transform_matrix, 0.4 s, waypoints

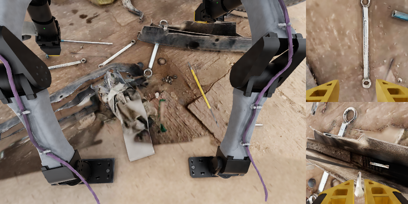R 568 -203 158, 42 42 -81, 18 -91 -38, 7. L 446 367 133, -8 31 -95, 97 24 0, 37. Camera 59 4 584, 33 -3 -94, -3 -100 2
right matrix: 0.891 0.176 0.418 0.568 -0.018 -0.907 0.421 -0.203 0.453 -0.383 -0.805 0.158; gripper: 0.007
left matrix: -0.225 0.971 -0.078 0.446 0.921 0.238 0.309 0.367 0.318 -0.003 -0.948 0.133; gripper: 0.037

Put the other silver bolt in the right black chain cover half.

right matrix: 0.902 0.184 0.391 0.583 -0.002 -0.902 0.431 -0.204 0.432 -0.389 -0.813 0.108; gripper: 0.001
left matrix: -0.215 0.976 -0.032 0.451 0.876 0.207 0.435 0.403 0.432 0.065 -0.900 0.078; gripper: 0.038
